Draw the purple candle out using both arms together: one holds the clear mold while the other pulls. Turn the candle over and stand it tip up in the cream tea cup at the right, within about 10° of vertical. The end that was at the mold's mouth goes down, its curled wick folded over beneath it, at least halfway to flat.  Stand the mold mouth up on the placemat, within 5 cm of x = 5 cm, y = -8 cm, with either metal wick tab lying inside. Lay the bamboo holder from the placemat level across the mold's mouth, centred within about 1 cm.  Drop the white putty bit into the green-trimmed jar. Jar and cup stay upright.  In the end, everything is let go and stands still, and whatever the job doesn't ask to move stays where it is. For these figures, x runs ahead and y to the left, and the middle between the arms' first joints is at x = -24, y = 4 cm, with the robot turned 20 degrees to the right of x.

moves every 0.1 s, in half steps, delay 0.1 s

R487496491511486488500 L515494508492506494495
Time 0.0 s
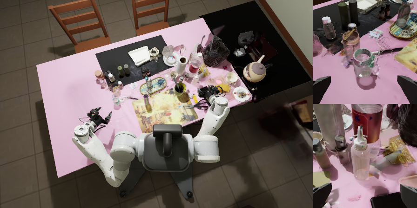C572 R594784374480560577597500525080e573777261 L418780328532558575592500460080e447764225

R472492483524470474500 L532488515483514491495
R465494473528462469500 L537484520480518489492e411464504
R461496468529460466500 L537484520479518487494e406454507
R463496467531460464500 L540492515476518489491
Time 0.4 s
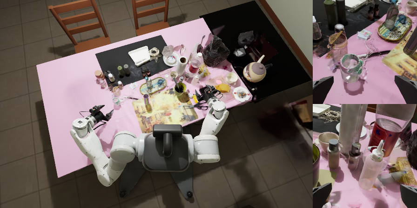C572 R587781372472550582586475544080e572777254 L424777332543563565587489452072e436760227

R461498466531458464500 L543488518478518490494
R461498466531458464500 L549484523478518490490
R461496468530458462500 L551484524479518492493e421448543
R459496468532456461500 L554486526481516493489e427446541
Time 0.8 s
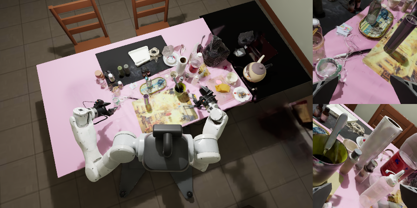C572 R579779366458538582558442557080e575776244 L434774336556568548579473445061e421752234

R460494470533456463500 L551494518479514498492
R462498470531458464500 L554494519484510501490
R460496470533458463500 L553500517485510505493
R456500473535460462500 L557508510484508509491e443398546
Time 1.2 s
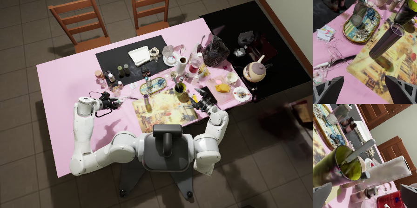C572 R570776360442531575520416550080e580773238 L445771341561571535574465443048e406737242

R453500476535462462500 L558506512489506512494e457412551
R447502478538462466500 L557508510492504515491
R445500483542464466500e535486492 L556508512494502516493
R438502487545466470500e570470483 L560506511497502518491
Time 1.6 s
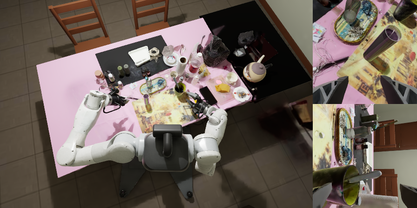C572 R560776356430528566484404524080e583772238 L456772345555578529576467444037e397720253

R433516478548464465500 L558504514502500520494
R427522478552464464500 L560504511503500522491
R417522481556462464500e574468511 L560506511501500523494
R406522485563462466500e590462527 L558508512501500523491
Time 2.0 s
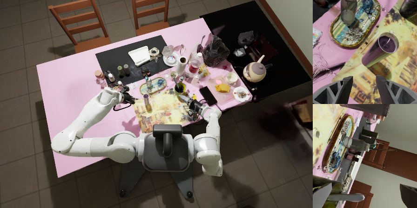C572 R548776354423522560464408488080e593768237 L468773349543585530581478446027e396707267

R407530482563462466500e578470543 L557510510501500523493
R419530489556466471494 L557512508501500523491
R425522500555472475494 L557510510501500523494
R421516503558474476494 L553508509499500519493
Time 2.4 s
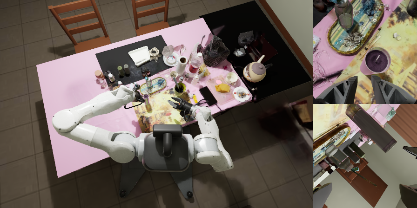C572 R529782351414515548455433441078e605764244 L480774352528590532585492448016e403687288

R421514503558472476500 L547506511501500516495
R421514503558472478500 L527506506501500510500
R420512505558474478500 L511504501
R425510506551476481495
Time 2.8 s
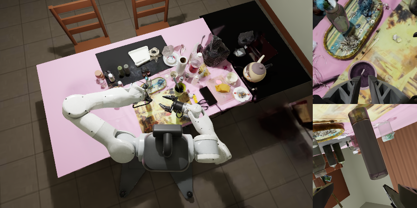C572 R512786350408513536462473412075e604767256 L487775353520593532585500448009e413679301

R433506506547478484505
R462500507527488492500
R487496506508496498500e504496520
R499498504e509494510
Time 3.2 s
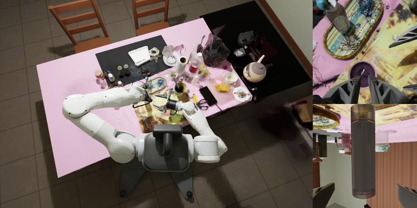C572 R501788351405514528471500404073e600769264 L487775353519593532585500448009e414679302

hold
hold
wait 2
R479502506500500500505 L504508505500518500500
R458506513 L508516512500538500500
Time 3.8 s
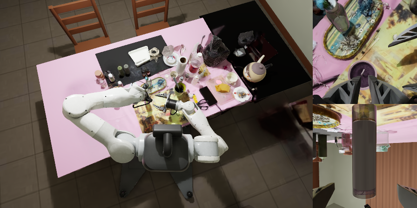C572 R501788351405514528472500404072e600769266 L488776353520593532584500445009e414679302

R441504518501500502490 L504522513498542501500
R434502522501500502493 L504524513498540501500
R435502520501500502493e471504544 L500514508500522500500
R441500518501500502495e478498546 L499506502
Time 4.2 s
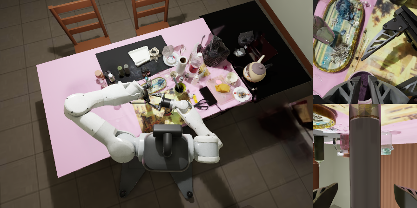C572 R490790354405514528471500404065e594771271 L489779356528593525565500424009e413682303

R467500514502498499488
R482494510502500499489
R492498502500500500466
R496498499500498500470
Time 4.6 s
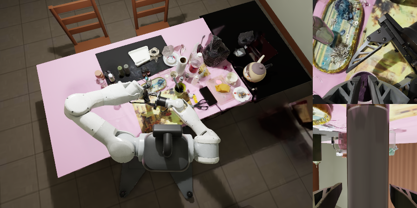C572 R484790357405514529471500404049e591771276 L489780356529593525564500423009e414682303

R498498499500500500482
R498498499500500500483
R498498499500500500483
hold
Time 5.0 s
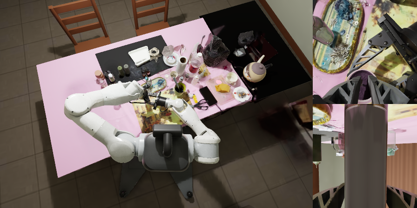C572 R484790357405515529471500404043e591771276 L489780356529593525564501423009e414682304

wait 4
L496506501
L495512504
L497516503
L498518501
L498512501498500501491
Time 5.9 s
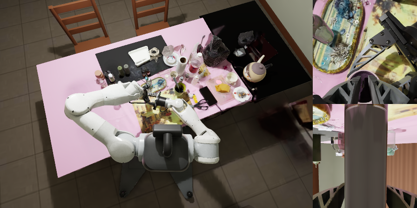C572 R483790357405514528471500404043e591771276 L489782357529593524564500423009e414683304

L498504501498500501491
hold
hold
hold
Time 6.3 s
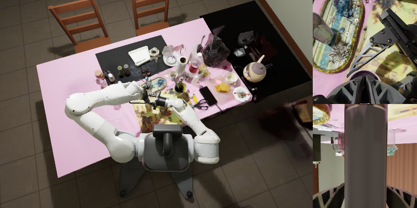C572 R483790357405515528471500404043e591771276 L489783357529593524564500423005e414683304

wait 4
L500486500
L500470500
L503454503
R502506501 L505444503
R502504501e514492512 L503432503
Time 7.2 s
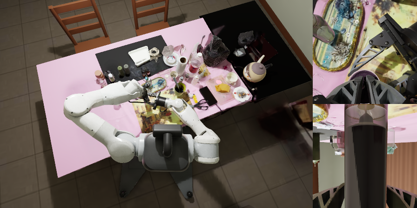C572 R483790357405514528472500404043e591771277 L488777356528593523564500423005e413681302

Re515490514 L503422503
R505502503 L504416505e503454470
L504416505e509448468
L501416504
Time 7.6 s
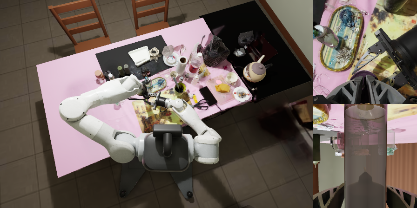C572 R483790357405514528471500404043e593770278 L489763356529593523564499423005e412675297

R501502502 L499416504
L502420506
L502426508e519448467
Re507494508 L502456508e520456477
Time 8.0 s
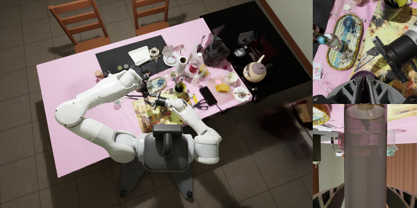C572 R483791357405514529471500404043e593770278 L489747356529593522564498423005e413669292

Re507494508 L494482508
L499498502
hold
hold
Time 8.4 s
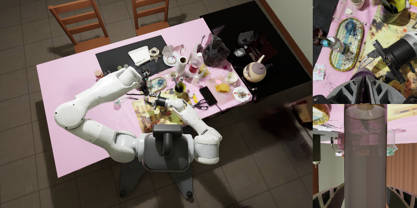C572 R483791357405514528471500404043e594769279 L489744356529593523564499423005e416664290

hold
hold
hold
hold
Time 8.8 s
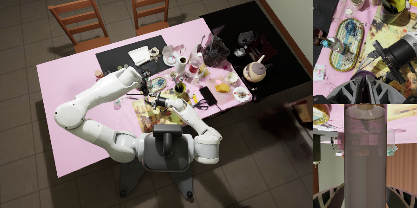C572 R483791357405514528471500404043e594769279 L489744357529593523564500423005e416664290

R500500500500500500520
R500500500500500500520
R500500500500500500515
hold
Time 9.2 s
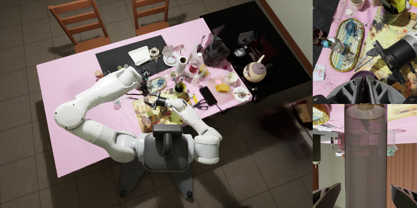C572 R483791357405514528471500404059e594769279 L489744357529593524564500423005e416664290

hold
hold
hold
R500474500503500511500
R500446500507500523500
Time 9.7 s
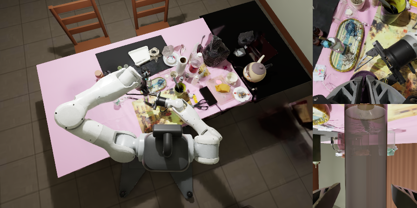C572 R483789357405513528471500404059e594769279 L489744357529593524564500423005e416664290

R499428498507500531500
R497416497509498537500
R497422497510498533500
R498434499508500527500
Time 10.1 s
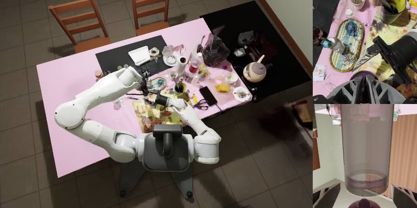C572 R483774357405489528472500404060e592770278 L489744357529593524564500423005e416664290

R499462498503500516492
R499486498499500504492
R499494498500500500462
R499496498501500502465
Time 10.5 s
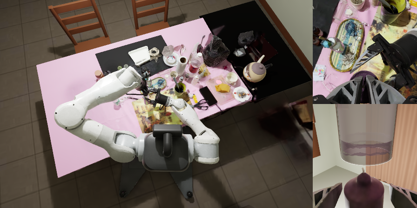C572 R483767357406480528472500404049e590771277 L489744357529593524564500423005e416664290

R500500500500500500479
R500500500500500500483
R500500500500500500483
R500500500500500500483
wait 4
L498500501500500500514
L498500501500500500511
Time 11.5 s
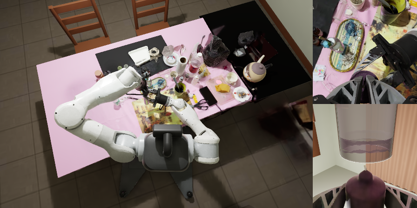C572 R483767357406479528472500404038e590771277 L489744357529593524564500423006e416664290

L500500500500500500507
hold
hold
hold
L499482498500500500514
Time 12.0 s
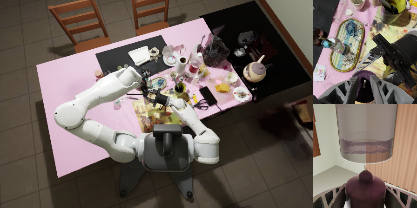C572 R483767357406479528472500404038e590771277 L489743357529593524564500423014e416664289

L499466498500500500514
R529496500484504509490 L521474506500498500508e540454494
R561494501469508516490 L541494511499496502500e566438510
R596496500454512522490 L546512513498494507500
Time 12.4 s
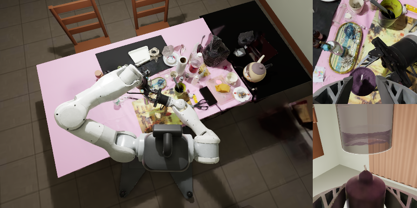C572 R487766357408477531470491405038e592771274 L492739357529593523565499424028e420659289

R615496499443514526490 L552522514497494505500
R624500496437514527490 L553536509497496503500
R624502494438514529490 L550544508497496503500e577476535
R624504496440514531490 L542552506495496504500e576482536
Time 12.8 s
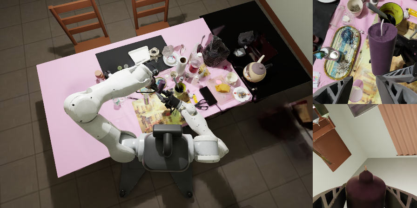C572 R511763359417475550468448421038e603767260 L503744360526594523568500427028e434652296

R624504494440514531490e560448428 L533556507495496506500
R624506496441516534490e553446432 L529562506497496505500
R620506495444516538490 L526564503497496503500
R616510496448516541490 L523566501
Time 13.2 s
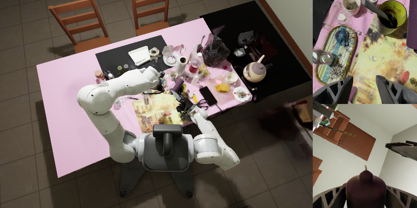C572 R537761360430480569480413454038e612759245 L510754362522595523571500429028e446651303

R614510497450518542490 L521568502497498503500
R613514500451520544490 L516570499495498504500
R609514501454520547490 L514570498
R606514504459522550490 L510570499496496501500
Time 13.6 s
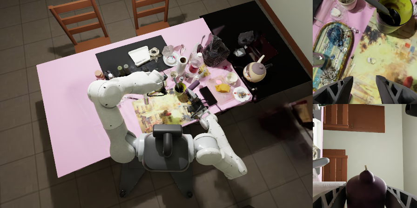C572 R562762362447487584509401490038e616751234 L514767362521595522572500430028e453656311

R606514504461524549490 L508570498
R604514504461526551490 L508570498
R602514507464528553490 L505572496497498503500
R600514507468530553490 L505572496
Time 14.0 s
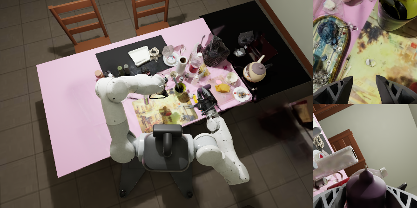C572 R585764364468496595546412512038e615747227 L516780363520596521573500432028e458663318

R599512510470530553490 L505572496e510552534
R600514512472532554490e474522491 L505572496497498503500e508556533
R600512514476534553490e471532500 L509570495
R600510514478536553490 L511570497
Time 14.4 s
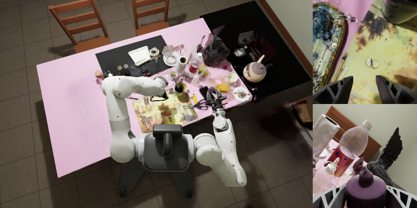C572 R607768366490511599580441515038e612749225 L517794363518596521574501433028e461673325

R599508516478538553490 L505570496498498501500
R595508517478538553490 L503564495
R594504520480536552490 L503558497
R585500518483532547490e487544560 L503536497
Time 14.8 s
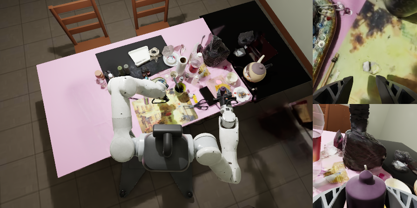C572 R627773368510530595598479497038e609755229 L519806364518596520575500434028e465681329

R577496519487530539490e489540566 L501514496
R538490516496516522490
R512484511502504506490
R499494504
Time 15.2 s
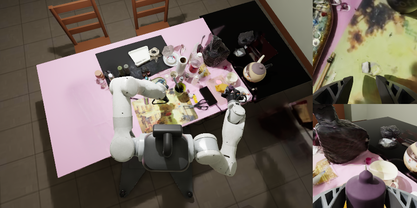C572 R639774370517541590598499482038e607761239 L519809363518596520575500434028e466684330

R499496502
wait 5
R515496529506502498490 L506512505
R531496555512504498490 L511522509
R553494586518506497490 L511528507
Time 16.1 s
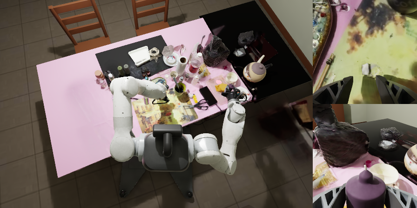C572 R641773374518539591598500481038e608761243 L520811364518596520575500434028e467686330

R566490610521508494490 L509528508
R571486619521510494490 L506524505e526512503
R572482620522510496490e501496627 L502520501e527506500
R563494606514506498490e498488620 L498514501
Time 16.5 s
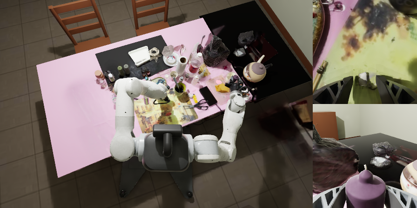C572 R654774395524526594597499475038e611762260 L522816365518596520575500433028e470689331

R554508595506502500490 L496510501
R532536559 L499506498
R519558528 L499504498
R505572509 Le520492496
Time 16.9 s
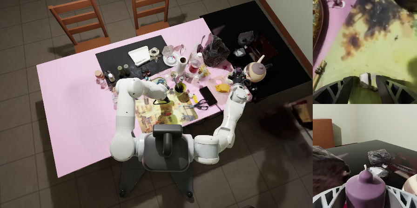C572 R662780410526521594596499473038e610759279 L521817365518596520575500433028e472690331

R499570502 Le524490495
R499548502 L497498505
R496538501 L497498505
R497522503
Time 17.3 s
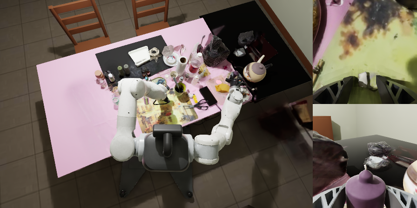C572 R663792410526521594596500473038e608759283 L521818365518596520575500433028e475689331

R496518501
R498506501 Le513492496
Le513492496
L499498502
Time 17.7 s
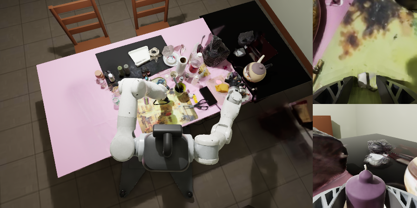C572 R663794410526521594596500473038e607759284 L521818365518596519575500433028e476689330

hold
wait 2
R500504500
R500506500 L501500502
R500506500500500500525 L501500502498498501472
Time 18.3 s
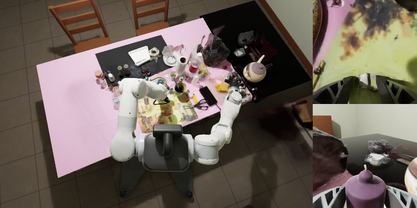C572 R663795410526521594596500473038e607759284 L521818365518596520575500433028e476688330

R499502502500500500525 L500502500498498501472
R498502501500500500519 L499502498500500500486
L501502498500502500491
L501502498500500500491
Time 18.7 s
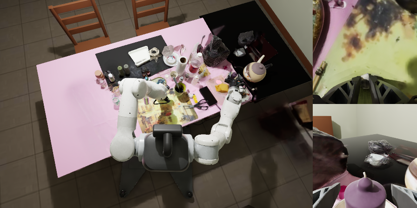C572 R663795411526521594596500474059e607759285 L521818366517596520575500434010e476688330

R499504498 L499502498500500500491
R499504498
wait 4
R493494469 L498474499
R483486438 L494448502
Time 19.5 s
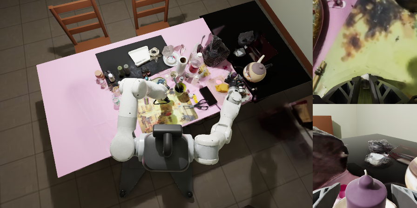C572 R662794410526520594596500473060e607760282 L521817365517597520575500434010e476687330

R457486406498490499500 L477422521504494499491
R431486389496482499500 L459414531505490496491
R399486393491468498500 L443418538507488496491
R375488404489456497500 L435424540507486496491
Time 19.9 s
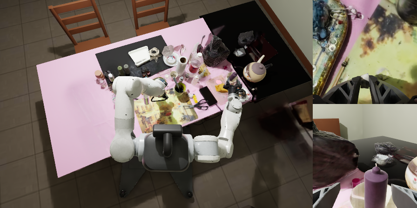C572 R651788393517520596598501482060e608763260 L515803369518596522578500437010e469677327

R371482411489454497500e503482399 L422436532507486496491e425458474
R373482413489454497500e497480413 L411444525510486497491e418464470
R367484419491454498500 L403460510507486496491
R364490424492454500500 L403466504507486496491
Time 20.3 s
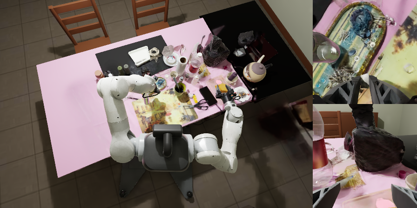C572 R624782376485526595599499516060e609760241 L499792374518594529583501445010e455668321

R361494433494456500500 L398476495507486496492
R359496440495458497500 L399482491507488496491
R350502447496456499500e492496480 L397490483505486496492
R350506453498458501500e489506493 L399492482505486496492e417498452
